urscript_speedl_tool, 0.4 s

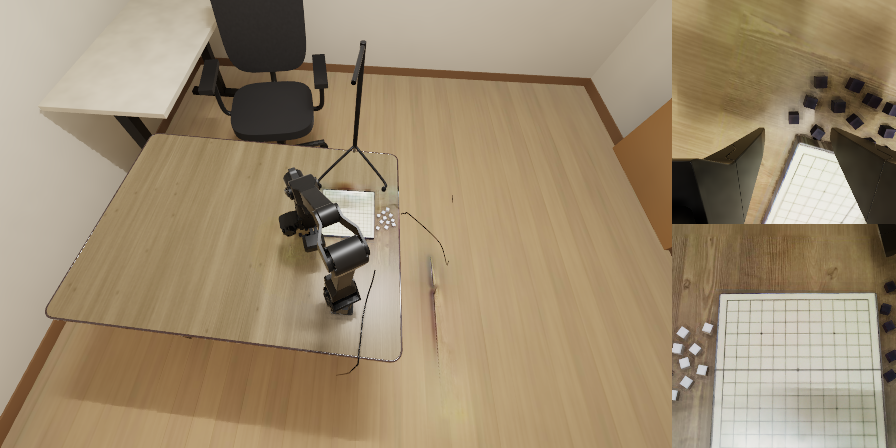R -79 815 416, 0 100 0, -25 0 97, 50. Camera 865, 0 88 48, 100 0 0

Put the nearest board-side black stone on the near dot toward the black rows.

speedl(in_tool([-0.001, -0.001, 0.024, -0.01, 0.00, -0.01]), a=5)
rq_move(201)
